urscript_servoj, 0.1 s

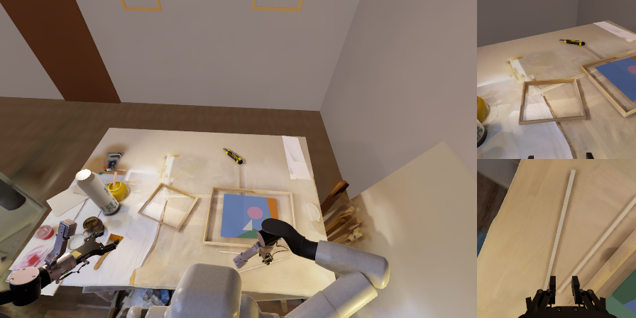R joints 126 53 -126 -128 26 33 68, 285 -176 58, -1 1 -100, 86 50 0, 21. L joints 79 42 -111 -122 -66 51 -58, 256 435 265, 77 -30 -57, -37 -93 -1, 71. Camera -44 -60 1093, 66 2 -75, 5 -100 2
servoj([2.2036, 0.9297, -2.2066, -2.2275, 0.4598, 0.5823, 1.1912]) # right
rq_move(178) # right
servoj([1.3871, 0.7286, -1.9290, -2.1370, -1.1448, 0.8954, -1.0121]) # left
rq_move(0) # left

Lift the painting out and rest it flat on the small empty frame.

servoj([2.2121, 0.8697, -2.2256, -2.1694, 0.4248, 0.4034, 1.1931]) # right
rq_move(144) # right
